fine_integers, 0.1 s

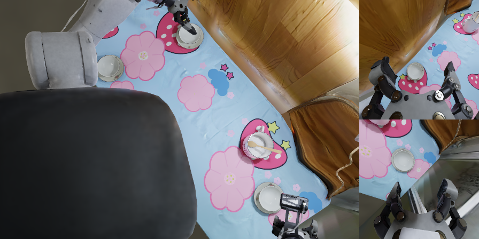R 490 -247 197, 44 20 -88, 87 -36 35, 98. L 352 457 230, 75 -29 -60, -37 -93 -1, 121. Camera 187 -7 1034, 3 17 -99, 98 -20 0
49016,-24661,19741,24003,17242,7460,9850,35190,45706,22952,26300,-5050,13189,12060

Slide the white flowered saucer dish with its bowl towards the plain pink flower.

50703,-24695,18643,22091,19919,4393,7364,35190,45706,22952,26300,-5050,13189,12060
